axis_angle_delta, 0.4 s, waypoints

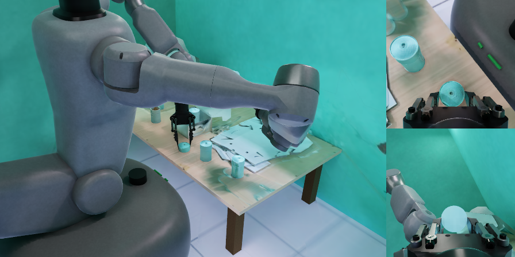R 476 -25 272, 10 97 23, 91 0 -42, 40. L 318 48 18, -21 -37 -91, -87 50 0, 41. Camera -324 -901 755, 51 70 -50, 81 -59 -1

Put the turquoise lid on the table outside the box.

right position: 0.0 0.0 0.0; rotation: -0.92 -0.39 0.04 0.1; gripper: 0.0
left position: -0.1 0.1 -0.1; rotation: 0.63 0.56 -0.54 0.1; gripper: 7.5
